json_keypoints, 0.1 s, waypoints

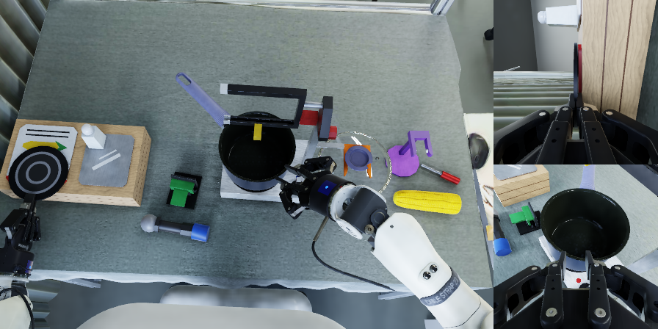R 403 -106 191, 51 54 -67, 79 -60 12, 29. L 362 458 87, 100 -3 -1, -1 1 -100, 5. Camera 122 -36 988, 36 1 -93, 4 -100 0
{"right": {"points": [341.8, -170.7, 271.5, 383.9, -91.6, 188.0, 422.5, -120.8, 194.0]}, "left": {"points": [241.8, 462.1, 87.8, 361.7, 458.6, 74.4, 361.8, 458.4, 99.7]}}

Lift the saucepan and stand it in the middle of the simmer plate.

{"right": {"points": [365.5, -125.6, 292.0, 379.2, -47.4, 198.9, 423.7, -65.0, 203.1]}, "left": {"points": [241.9, 461.8, 88.1, 361.8, 458.2, 77.4, 361.9, 458.0, 97.4]}}
